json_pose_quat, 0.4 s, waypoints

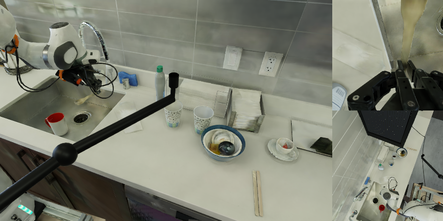R 545 -56 123, 20 -9 -98, 31 95 -2, 10. Camera -161 -637 722, 72 23 -65, 30 -95 -1
{"arm": {"position": [0.545, -0.056, 0.123], "rotation": [0.106, 0.152, 0.982, -0.029], "gripper": 0.010}}

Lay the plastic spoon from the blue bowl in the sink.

{"arm": {"position": [0.559, 0.008, 0.050], "rotation": [0.096, 0.140, 0.985, -0.029], "gripper": 0.000}}
